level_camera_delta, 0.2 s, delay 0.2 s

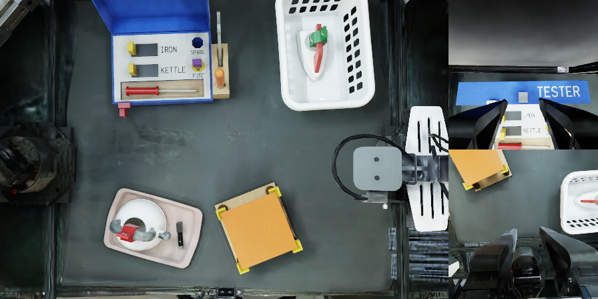R 224 519 -4, -25 97 0, -1 0 100, 30. L -161 596 365, -1 94 34, 100 0 2, 40. Camera 857, -1 100 4, 100 1 0

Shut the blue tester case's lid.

R500500500500500500500 L499532501500500499501
